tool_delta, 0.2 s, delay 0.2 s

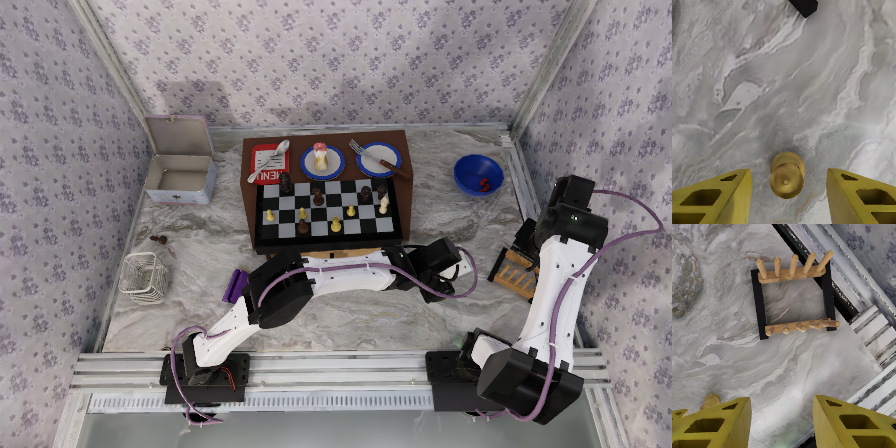R 401 748 360, 23 94 26, 76 0 -65, 29. L 249 910 363, 57 80 19, 33 0 -95, 35. Camera 974, -1 86 50, 100 1 0

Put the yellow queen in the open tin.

R500500500500500500501 L485499522500484500501
